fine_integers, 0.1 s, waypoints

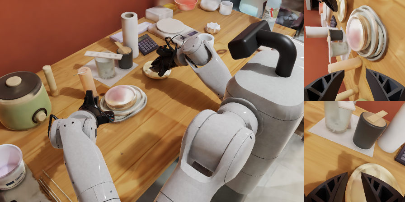R 522 -198 69, 80 12 -59, 34 -90 28, 21. L 447 187 150, 56 -67 -50, -32 38 -87, 44. Camera -131 570 810, 47 -55 -69, -75 -66 1
52175,-19770,6882,26377,6743,13765,2144,44677,18666,14980,-8431,23074,-13399,4382

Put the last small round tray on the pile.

52143,-19814,6433,26376,6677,13767,2790,44653,18715,14985,-8396,23093,-13369,4442
